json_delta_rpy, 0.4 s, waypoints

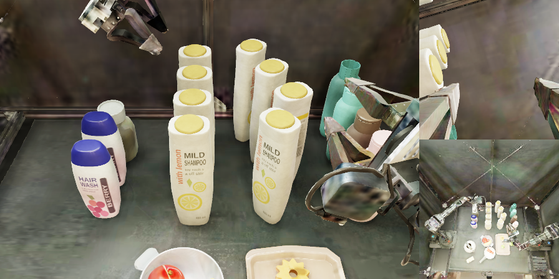R 93 -163 283, 88 45 11, 0 -24 97, 52. L 274 78 284, -3 -75 -66, 99 -10 6, 51. Camera -303 -12 577, 75 2 -66, 1 -100 -1

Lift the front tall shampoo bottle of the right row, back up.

{"right": {"rotation": {"roll": 0.1, "pitch": 0.0, "yaw": -0.1}}, "left": {"position": {"x": -80.1, "y": -110.2, "z": -17.7}, "rotation": {"roll": 17.5, "pitch": 0.5, "yaw": -14.3}, "grip": 1.00}}
